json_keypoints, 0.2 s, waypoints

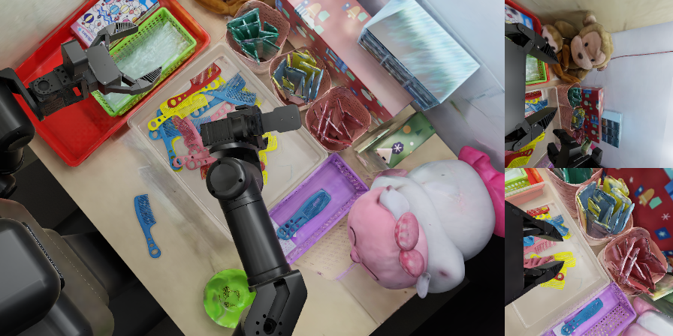R 531 -30 104, 31 -2 -95, -47 -87 -14, 46. L 469 221 226, 94 -17 -29, -17 -98 1, 94. Camera 400 -159 1262, 5 6 -100, 76 -66 0
{"right": {"points": [493.6, -28.3, 218.0, 546.6, -1.4, 108.6, 515.4, -59.2, 99.4]}, "left": {"points": [355.7, 241.1, 259.9, 459.1, 164.6, 226.2, 478.8, 277.3, 225.2]}}

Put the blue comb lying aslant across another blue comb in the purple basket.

{"right": {"points": [497.0, -11.3, 216.6, 551.5, 14.7, 107.6, 517.5, -42.2, 97.6]}}
